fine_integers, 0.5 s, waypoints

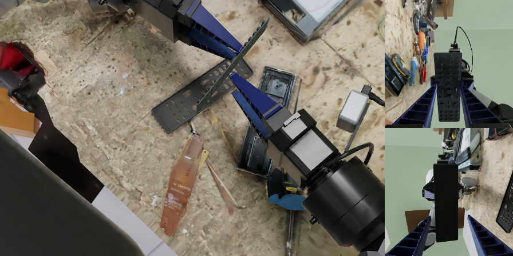R 347 -13 178, 26 96 -13, 1 -14 -99, 65. L 384 22 179, 11 -99 0, 0 0 100, 41. Camera 168 -79 867, 14 11 -98, 62 -78 0
34693,-1276,17804,-16990,1865,-2335,6537,38366,2166,17890,15713,842,865,4123

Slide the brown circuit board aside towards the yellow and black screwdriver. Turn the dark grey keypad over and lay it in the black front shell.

35528,263,18123,-15665,2314,-2377,6604,38439,2171,17968,15652,860,863,3590
